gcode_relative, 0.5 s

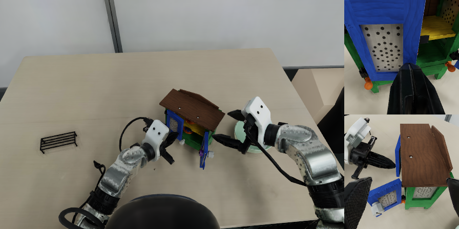R 351 -146 213, 54 74 -40, 81 -59 0, 81. L 395 -30 109, 67 -70 -26, -72 -69 0, 0. Camera 19 2 671, 63 -3 -78, -2 -100 2

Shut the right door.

T1 G91 G1 X0.0 Y0.0 Z0.0 A0.0 B0.0 C0.0 S82.0
T2 G91 G1 X6.0 Y-6.8 Z-0.1
